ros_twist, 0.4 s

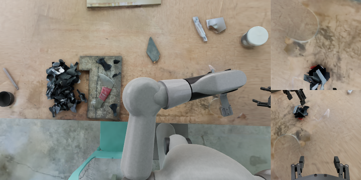R 299 -402 134, 39 58 -71, 82 -57 -3, 69. L 363 -153 90, 3 -17 -99, -31 94 -17, 69. Camera 301 192 855, 4 8 -100, -1 -100 -8

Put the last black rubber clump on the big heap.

right_twist: {linear: {x: 0.000, y: 0.000, z: 0.000}, angular: {x: 0.00, y: 0.00, z: 0.00}}
right_gripper: {position: 0.069}
left_twist: {linear: {x: -0.016, y: -0.008, z: -0.004}, angular: {x: 0.06, y: -0.03, z: -0.10}}
left_gripper: {position: 0.069}
